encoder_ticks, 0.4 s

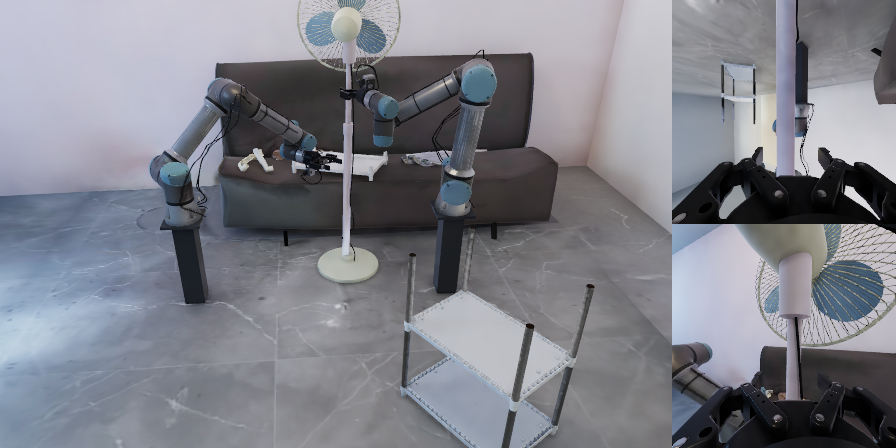R joints 166 -96 127 -212 -143 -180, 182 -150 587, 91 40 0, 40 -91 0, 88. L joints 32 -42 81 -39 161 -180, 270 -87 209, -63 -77 0, 77 -63 0, 87. Camera -2048 6 1205, 87 -3 -49, -5 -100 -2
3942,960,3493,-359,426,-1,88,2412,1565,2973,1605,3885,1,87

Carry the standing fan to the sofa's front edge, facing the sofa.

3974,952,3499,-358,393,-1,87,2431,1562,2979,1601,3903,1,88
